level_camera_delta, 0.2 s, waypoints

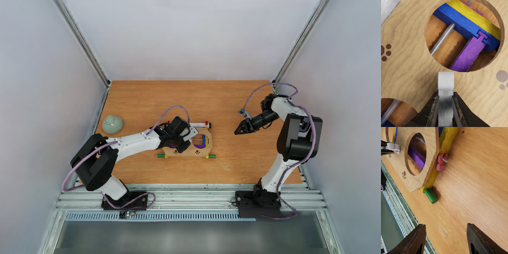R 238 741 404, -71 69 -14, 59 69 41, 39. L -20 783 366, 41 87 28, 56 0 -83, 12. Camera 858, 0 86 51, 100 0 0

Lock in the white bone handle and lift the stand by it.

R517489493505499495499 L498500500500491500488
